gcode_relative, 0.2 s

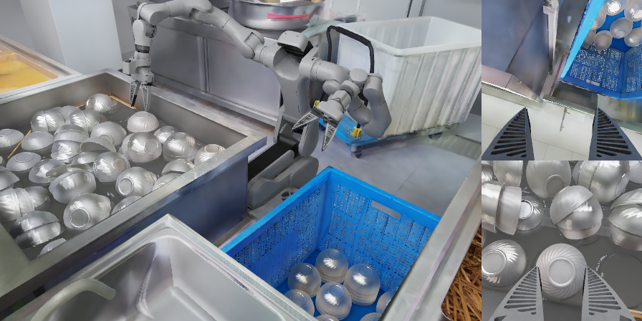R 542 -446 769, 28 5 -96, 16 -99 0, 82. L 344 328 816, 93 -2 -38, -10 95 -29, 119. Camera 1341 890 1484, -61 -55 -56, -67 74 0

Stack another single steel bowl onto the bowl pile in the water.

T1 G91 G1 X-0.2 Y0.3 Z1.3 A0.0 B0.0 C0.0 S83.5
T2 G91 G1 X0.0 Y0.0 Z0.0 A0.0 B0.0 C0.0 S118.9
